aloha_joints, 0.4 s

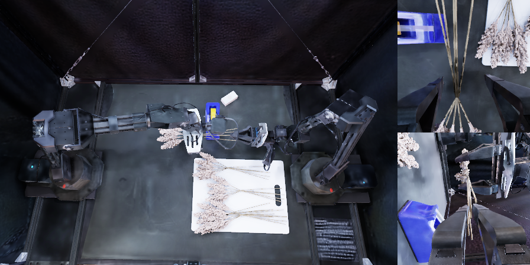R joints -52 18 65 -54 -90 -82, 132 -136 126, -5 100 5, 3 -5 100, 4. L joints 15 20 -6 -2 62 11, 119 -2 118, 4 -22 -98, -100 -7 -2, 54. Camera -168 -18 971, 34 1 -94, 2 -100 0
[0.268, 0.355, -0.097, -0.027, 1.083, 0.187, 0.97, -0.905, 0.311, 1.133, -0.935, -1.563, -1.431, 0.08]

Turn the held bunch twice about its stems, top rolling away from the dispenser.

[0.275, 0.358, -0.113, -0.047, 1.081, 0.199, 0.00, -0.897, 0.301, 1.154, -0.923, -1.558, -1.584, 0.00]
